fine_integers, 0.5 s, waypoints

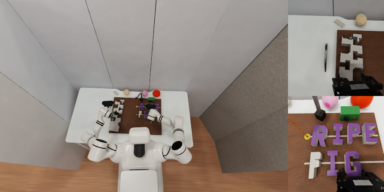R 392 -85 35, 31 -1 -95, -4 -100 0, 49. L 386 267 107, 35 2 -94, 7 -100 0, 61. Camera -140 -18 1452, 48 0 -88, 3 -100 1
39182,-8483,3500,30962,-548,4849,4878,38581,26714,10697,-30790,-1070,-5588,6146

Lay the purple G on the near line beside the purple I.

35818,-9900,11388,30953,-502,4870,6170,38561,26699,10694,-30789,-1052,-5580,6200
